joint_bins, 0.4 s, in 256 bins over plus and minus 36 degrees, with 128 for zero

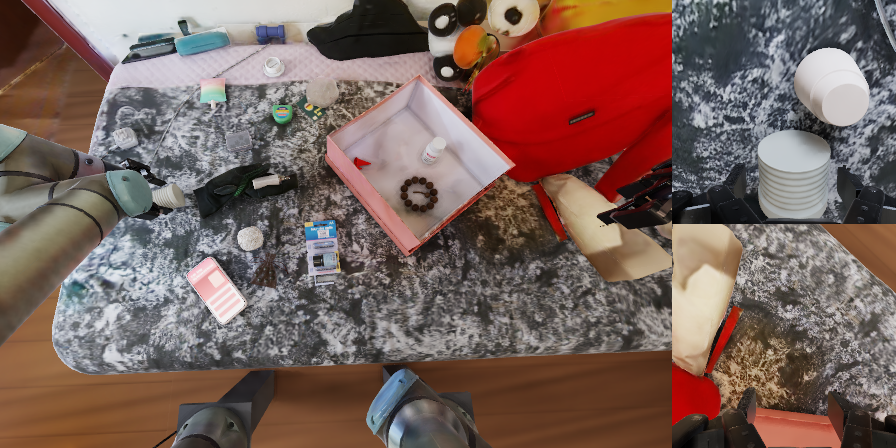R joints 46 -92 98 -98 -92 -85, 437 -495 291, -1 -3 -100, -67 74 -2, 61. L joints 100 -64 105 -134 -109 83, 567 407 41, 9 -30 -95, 95 31 -1, 76. Camera 304 -16 713, 26 -2 -97, -3 -100 2

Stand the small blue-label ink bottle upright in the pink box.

128 128 128 128 128 128 180 128 121 124 139 128 128 222
